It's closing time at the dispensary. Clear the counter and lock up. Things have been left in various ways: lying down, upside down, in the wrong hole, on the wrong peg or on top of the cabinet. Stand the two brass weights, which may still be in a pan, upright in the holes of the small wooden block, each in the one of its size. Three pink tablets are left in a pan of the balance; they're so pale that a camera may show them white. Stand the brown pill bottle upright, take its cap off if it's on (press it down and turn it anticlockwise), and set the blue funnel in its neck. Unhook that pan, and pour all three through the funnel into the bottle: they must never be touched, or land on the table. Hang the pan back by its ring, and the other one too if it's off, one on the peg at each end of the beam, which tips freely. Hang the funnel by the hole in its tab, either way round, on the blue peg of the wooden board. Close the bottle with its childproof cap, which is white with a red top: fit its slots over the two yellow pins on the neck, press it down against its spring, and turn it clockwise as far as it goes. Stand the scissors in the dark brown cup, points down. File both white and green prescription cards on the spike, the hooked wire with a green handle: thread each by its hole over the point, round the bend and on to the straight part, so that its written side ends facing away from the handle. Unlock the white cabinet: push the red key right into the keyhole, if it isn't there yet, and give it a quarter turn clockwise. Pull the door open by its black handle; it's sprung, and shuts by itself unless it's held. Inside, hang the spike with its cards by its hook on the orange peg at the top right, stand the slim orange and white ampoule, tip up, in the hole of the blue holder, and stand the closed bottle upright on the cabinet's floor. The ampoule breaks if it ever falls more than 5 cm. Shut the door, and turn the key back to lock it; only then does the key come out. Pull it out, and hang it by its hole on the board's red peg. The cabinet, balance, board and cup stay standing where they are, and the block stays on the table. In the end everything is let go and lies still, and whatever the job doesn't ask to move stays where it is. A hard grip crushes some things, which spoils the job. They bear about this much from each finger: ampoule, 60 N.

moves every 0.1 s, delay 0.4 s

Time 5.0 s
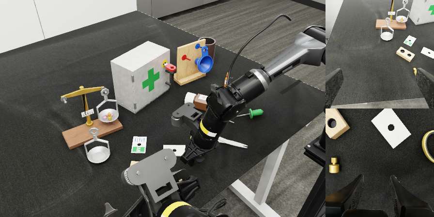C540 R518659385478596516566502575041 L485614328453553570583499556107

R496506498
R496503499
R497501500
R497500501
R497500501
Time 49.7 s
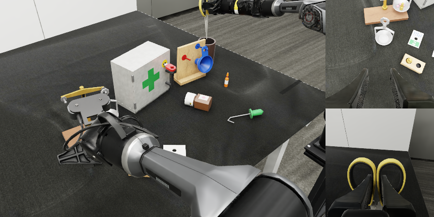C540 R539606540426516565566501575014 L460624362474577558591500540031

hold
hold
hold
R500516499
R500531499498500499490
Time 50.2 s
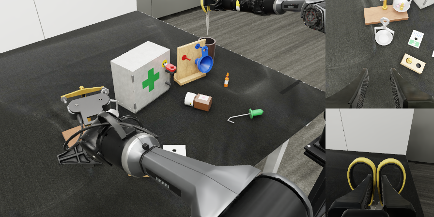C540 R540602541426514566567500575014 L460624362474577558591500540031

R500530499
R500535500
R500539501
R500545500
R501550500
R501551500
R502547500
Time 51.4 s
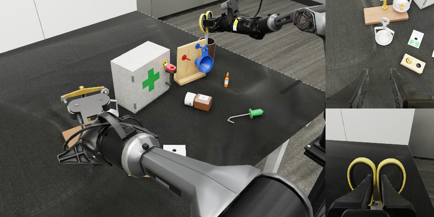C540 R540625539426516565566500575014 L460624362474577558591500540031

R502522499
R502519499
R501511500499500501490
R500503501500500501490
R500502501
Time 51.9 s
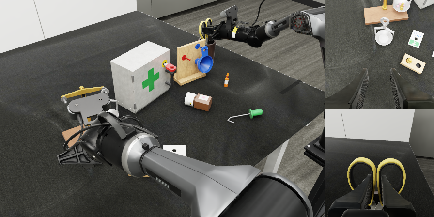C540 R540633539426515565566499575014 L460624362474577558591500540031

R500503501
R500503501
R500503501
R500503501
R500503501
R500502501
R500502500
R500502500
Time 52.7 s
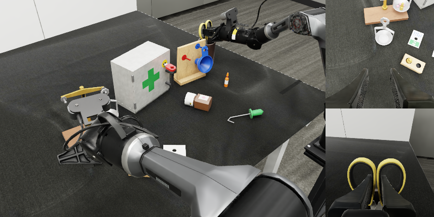C540 R540634539426515565566500575014 L460624362474577558591500540031

R500502500
R500502500
R500502500
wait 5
R500501500500500500516
R500501500500500500516
R501501500500500500512
hold
hold
hold
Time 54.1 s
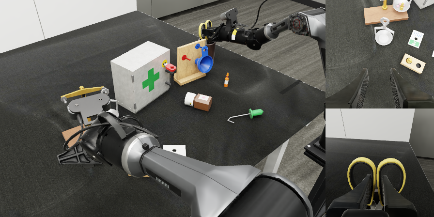C540 R540634540426514565566500575028 L460624362474577558591500540031

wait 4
R508495492 L495498513499501500500
R516491485501500500500 L489496527498502499500
R520491483 L486496538497502499500
R519492484 L485497543498502499500
R517495485 L486499545498503498500
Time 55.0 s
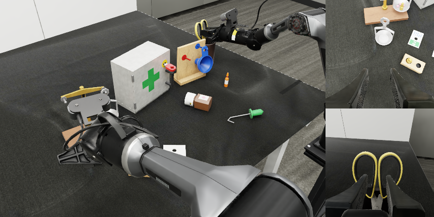C540 R541634539426514565566500575028 L460624362474577558592500540031

R511497489 L490499532
R504499494 L493502533498502499500
R500501498 L495505536497502499500
R498502499500500499500 L494508543497503499500
R498503499 L496506531
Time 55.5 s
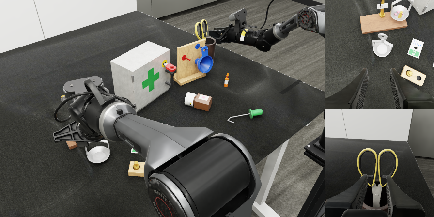C540 R548632534426514566566500575028 L455623376478580556593499537031

R498503499 L498508532498502499500
R498503498 L499511536498502499500
R498503498 L499514542497502499500
R498503498 L500511531
R499503499 L502512530498501500500
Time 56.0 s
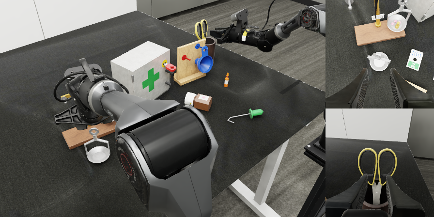C540 R549632533426513566566500575028 L452625391481582554594500534031

R500503499 L503515533498502500500
R500502499 L504519540498502499500
R500502499 L503514530
L503516529499502500500
L504517528
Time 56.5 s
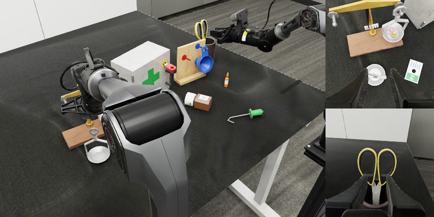C540 R549632533426513566566499575028 L452630403483584552595500531031

L505519529
L504517526500501500500
L502510520
L501508517
L501507515501501501500
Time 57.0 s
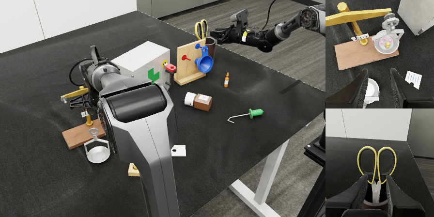C540 R549632533426514566567499575028 L453638415485585550596500529031

L501508514
L501507512
L501506512
L501506511
L501505511
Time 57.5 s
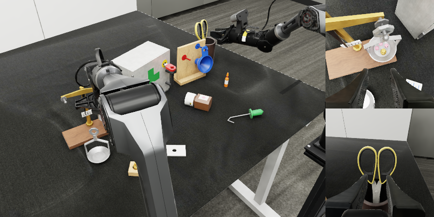C540 R549632533426514566567499575028 L454644421486586549596500528031

L501505511
L501503509
L501501507
L500499506
L500498506
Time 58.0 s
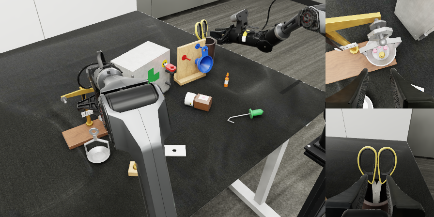C540 R549632533426514566567499575028 L454647424486586549596500527031

L500498506
L501499504
L501500503
hold
hold
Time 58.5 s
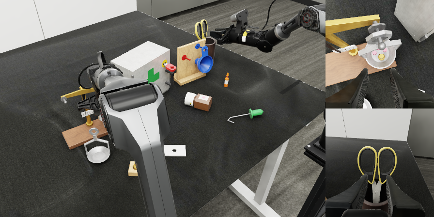C540 R549632533426514566567499575028 L454647425486586550596500527031

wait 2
L499502499502497501500
L499505499504493502500
L501508500507490503500
L503506502510487503500
L503508503510487503500
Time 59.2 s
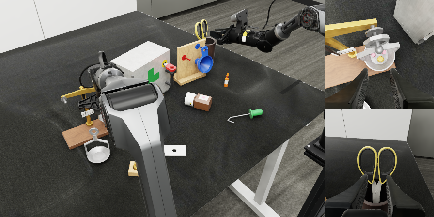C540 R549632533426514566567499575028 L454647426485585551596500528031

L503510503509488502500
L497509505507492502500
L492508507504495501500
L491507506
L492507505
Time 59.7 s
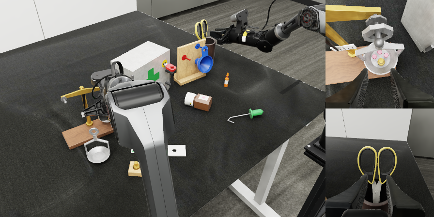C540 R549632533426514566567499575028 L454651427472578556590501544031

L492505505
L493506504
L492507503
L493505501
L497503501
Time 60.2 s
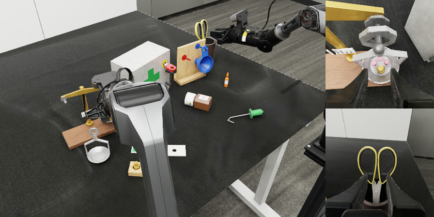C540 R549632533426514566567499575028 L453654430469576558588501547031

L502501501501500500500
hold
hold
L500502497
L500502497
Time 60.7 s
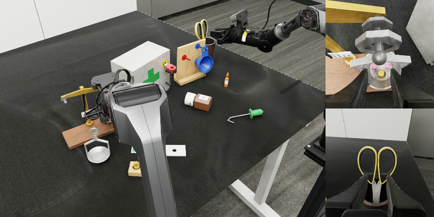C540 R549632533426514566567499575028 L452656431469576558588501547031

L500502497
L500501498
hold
hold
hold
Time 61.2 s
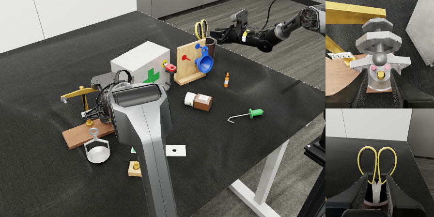C540 R549632533426514566567499575028 L452656432469575558588500547031

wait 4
L499499500500500500474
L499499500500500500474
L499499500500500500487
hold
hold
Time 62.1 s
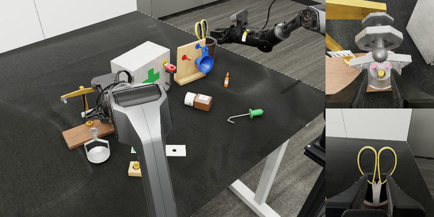C540 R549632533426514566567499575028 L452656431469575558588500547025

hold
hold
hold
hold
hold
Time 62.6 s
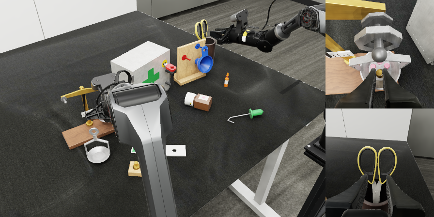C540 R549632533426514566567499575028 L452656431469575558589501546008

L501488499
L503477498
L506478492500499499500
L508485488499499498500
L511491486499500499500
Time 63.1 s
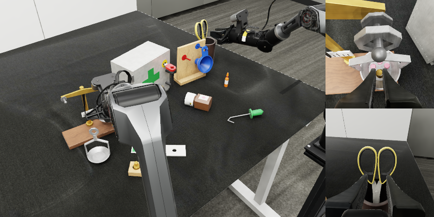C540 R549632533426514566567499575028 L452656431469575558588501547008

L512494485
L512493486498501501500
L512490488
L512490488
L511490487
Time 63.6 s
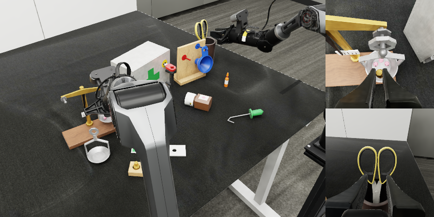C540 R549632533426514566567499575028 L454648428469575558588499548008

L513490485
L514490482497500500500
L520494475494502500500
L525497468492504499500
L523501470492505499500
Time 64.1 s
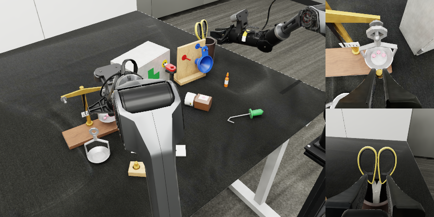C540 R549632533426514566567499575028 L458643423469576558588500547008

L524507469490507498500
L525512467488508497500
L525515466487509497500
L526517465487510496500
L527519465487511496500
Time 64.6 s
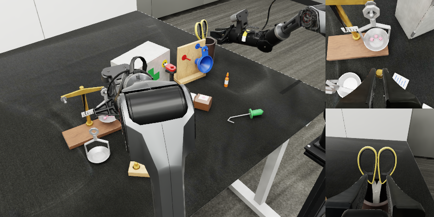C540 R549632533426514566567499575028 L465639413472579554590502544008

L525518470488510496500
L524518472489510496500
L523518474491509495500
L521517475492509496500
L518515479493507496500
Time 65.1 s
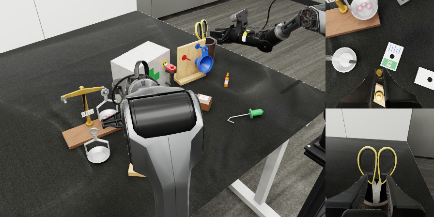C540 R549632533426514566567499575028 L475644400482588543595504532008

L514514485494506497500
L510514489495504498500
L508514490496503498500
L507514491497502499500
L507514493497502499500
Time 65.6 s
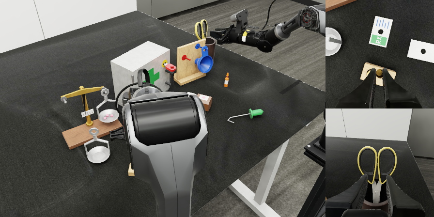C540 R549632533426514566567499575028 L483650390492593535598501520008

L506513495498502499500
L505513495498502499500
L505513495497502499500
L504511496497501499500
L503509497
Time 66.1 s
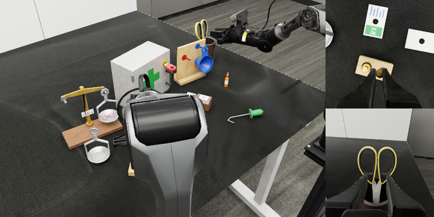C540 R549632533426514566567499575028 L485653387494594533598500518008

L503508497
L503508497
L503508497
L503508498
L502506499
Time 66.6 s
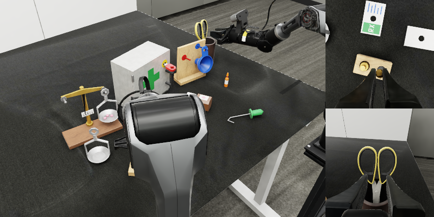C540 R549632533426514566567499575028 L485654387495595532599499517008

L501504499
hold
hold
hold
hold
L500503501
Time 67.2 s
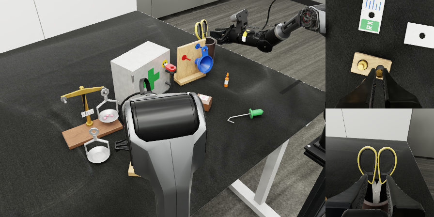C540 R549632533426514566567499575028 L486656386496595530599499516008

L500506502
L500506502
L500507501
L500508500
L500508499
L500505499
L500502500
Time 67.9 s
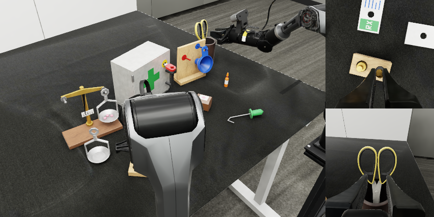C540 R549632533426514566567499575028 L486658386496595530599499516008

hold
hold
hold
L500501500
L500503500
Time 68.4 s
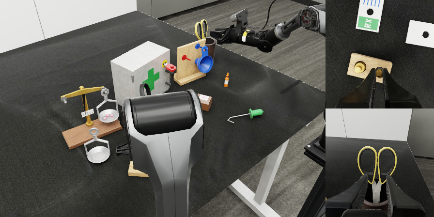C540 R549632533426514566567499575028 L486660386496595530599499516008

L500504501
L499504501
L499503502501500500500
L499502503
L499498504505500501500
L498493504508500502500
L498493503511500502500
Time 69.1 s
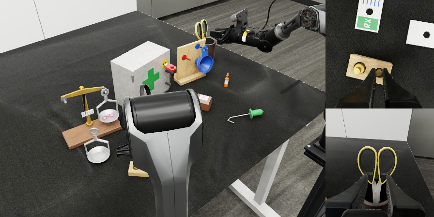C540 R549632533426514566567499575028 L486661387496595530599499516008

L499494502513501503500
L498494501514501503500
L498495501515500503500
L498495501515500503500
L498494501515499503500
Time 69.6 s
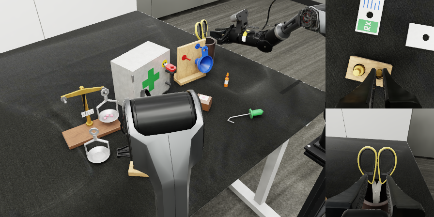C540 R549632533426514566567499575028 L486661387495593537599499516008

L498497500514499503500
L497499499513500503500
L497501499510500503500
L498503498506500502500
L499505498504500501500
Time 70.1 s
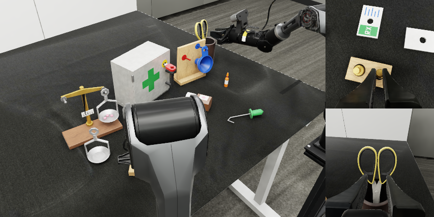C540 R549632533426514566567499575029 L487661386492584553599500515008

L499506497503500501500
L498505497
L499503498
L501501499501500500500
hold
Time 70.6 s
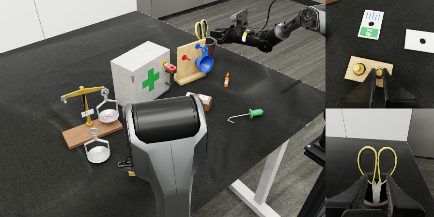C540 R549632533426514566567499575029 L487663385490577562599501516008

hold
hold
hold
L499500500500500499518
L500500500500500499518
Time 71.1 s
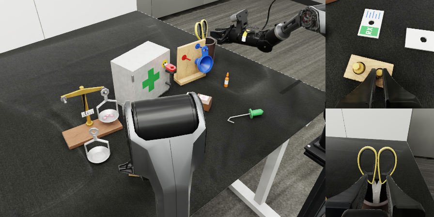C540 R549632533426514566567499575029 L487664384489577564599501516008

L500500500500500500511
hold
hold
hold
hold
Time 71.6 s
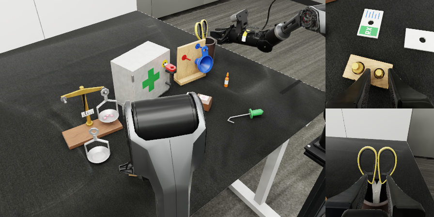C540 R549632533426514566567499575029 L487664384490576564599500516024

hold
hold
hold
L501491490499500499518
L503481479498500499518
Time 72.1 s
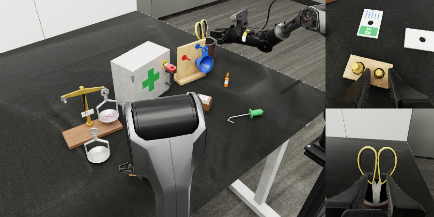C540 R549632533426514566567499575029 L487664384490576564599500515024

L502470474500500500509
L500464474502501502500
L481460491509499506500
L463458506514497510500
L456466515516497511500
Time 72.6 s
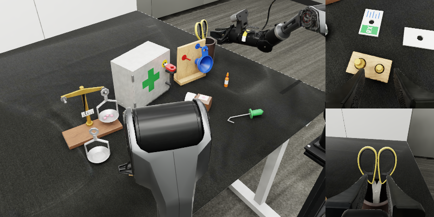C540 R549632533426514566567499575029 L487660381490577564599500516041

L457472519516498510500
L459476521515499509500
L459481520516501506500
L460483519516503505500
L466484517516505503500
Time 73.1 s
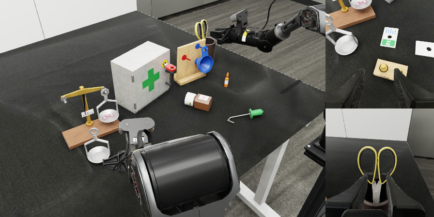C540 R549632533426514566567499575029 L477646379480566572598507520042

L472487513515506501500
L476491509513506498500
L481493507511506497500
L485494506510505497500
L491495505507504498500
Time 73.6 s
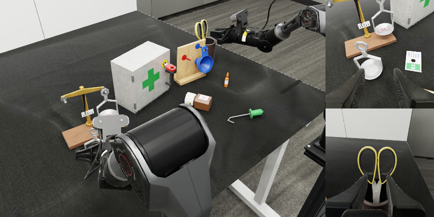C540 R549632533426514566567499575029 L460641385476549584597511521042

L493497506505503498500
L494498507504503498500
L494499508504503498500
L494499508504503498500
L494500508504502498500
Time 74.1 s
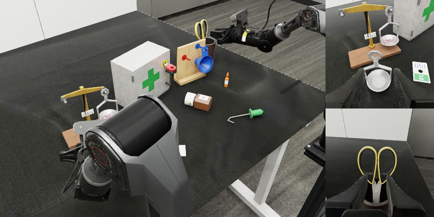C540 R549632533426514566567499575029 L453640387483539591598505517042

L494499507504502498500
L496498505503502499500
L498497503
L500497502
L500497502
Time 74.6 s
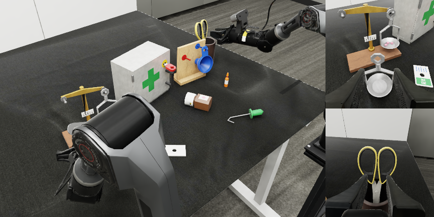C540 R549632533426514566567499575029 L450641389485536592599502515042

L500497502
L499497502
L499498502
hold
hold
hold
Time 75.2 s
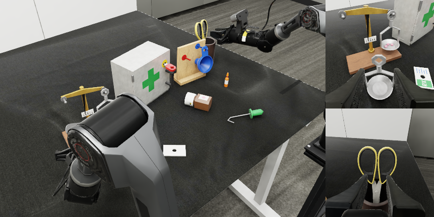C540 R549632533426514566567499575029 L450641389487534593599501514042

hold
L498504508499499500500
L495508514498498501500
L493510517498497501500
L495510516498498501500
L496508514
L498506511
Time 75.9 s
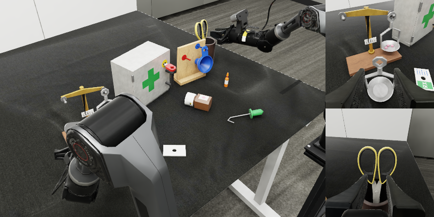C540 R549632533426514566567499575029 L449641391487534593599501513042

L499505510
L499505509
L498505509
L498504506
L500502503499500500500
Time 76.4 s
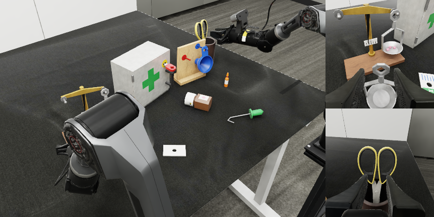C540 R549632533426514566567499575029 L448644397486534593599501515042

L501499501500501500500
hold
hold
hold
hold
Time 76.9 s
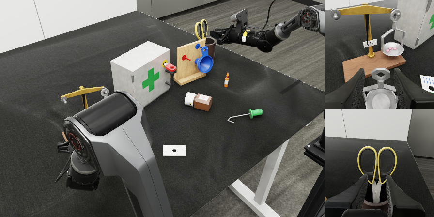C540 R549632533426514566567499575029 L447644399486534593599501514042

hold
L501500500500500500477
L500500500500500500477
L500500500500500500488
L500500500500500500494
